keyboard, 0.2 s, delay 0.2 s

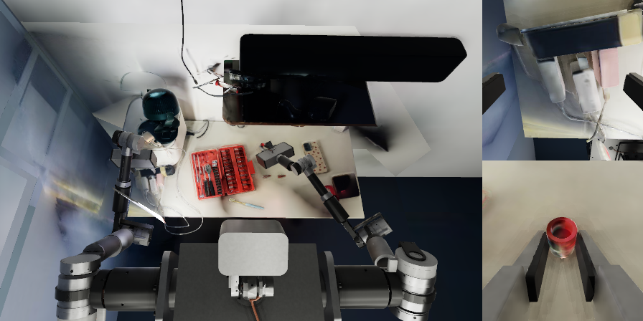R 128 1216 667, -37 62 69, 88 1 47, 18. L -403 1117 490, -1 100 2, 100 1 0, 82. Camera 1234, 1 90 44, 100 -2 0

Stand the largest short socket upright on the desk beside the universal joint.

R> f4 s2 z14
